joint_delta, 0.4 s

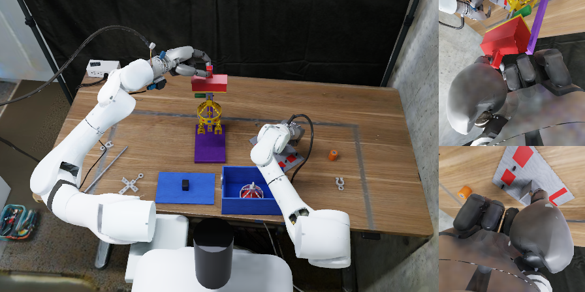R joints -38 -9 -31 -95 -99 -58 65, 591 -183 80, 20 16 -97, -67 74 -2, 54, tips 6 -129 241, 10 -197 245, 17 -136 140, 37 -141 133, 51 -143 120. L joints 20 57 18 -126 -14 36 -31, 575 97 441, 8 -76 -65, 99 11 -1, 17, tips -34 150 235, -33 174 236, -8 145 143, 13 145 141, 30 153 122. Camera -339 -14 1292, 59 5 -81, 9 -100 1

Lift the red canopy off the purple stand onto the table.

R490518519499485519495502t500500500i500500500 L480498499500496513489483
